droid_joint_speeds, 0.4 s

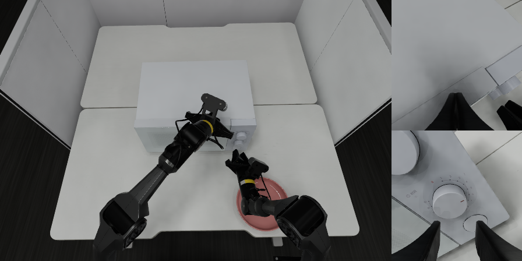R joints 37 115 -36 37 -62 28, 412 -150 103, 96 7 -28, -13 -78 -61, 34. L joints -40 117 -121 13 50 -12, 465 -47 287, 61 -35 -72, -51 -86 -1, 0. Camera 58 17 995, 46 1 -89, -2 -100 -2

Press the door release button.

[-0.19, 0.00, 0.03, -0.37, 0.21, -0.49, 0.83, 0.00, 0.00, 0.00, 0.00, 0.00, 0.00, 1.00]
